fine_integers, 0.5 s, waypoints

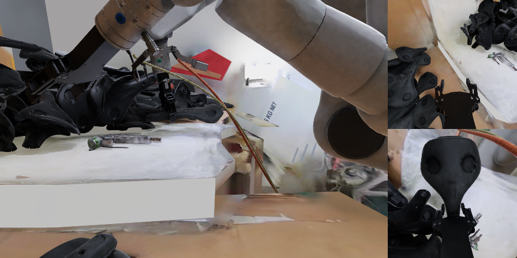R 468 -230 69, -10 -18 -98, -57 81 -9, 54. L 465 327 182, 79 -21 -58, -25 -97 1, 71. Camera 158 764 219, 22 -96 -19, -97 -23 0
46790,-22957,6882,8899,-28450,2165,5370,46475,32719,18168,26684,-3377,13699,7060

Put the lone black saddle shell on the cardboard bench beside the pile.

42325,-28622,19844,9104,-30660,4868,1304,46475,32719,18168,26684,-3377,13699,7060
